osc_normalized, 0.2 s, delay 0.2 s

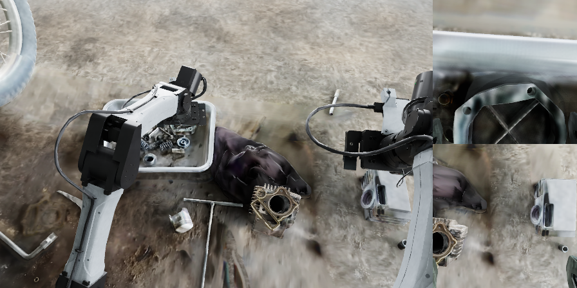R 272 -299 304, 44 0 -90, -1 -100 -1, 98. L 550 137 35, 46 11 -88, 18 -98 -3, 98. Camera -100 -39 830, 58 6 -81, 11 -99 0

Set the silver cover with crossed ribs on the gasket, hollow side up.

[0.000, 0.000, 0.000, 0.000, 0.000, 0.000, -1.00, 0.000, 0.000, 0.002, 0.000, 0.000, 0.000, -1.00]
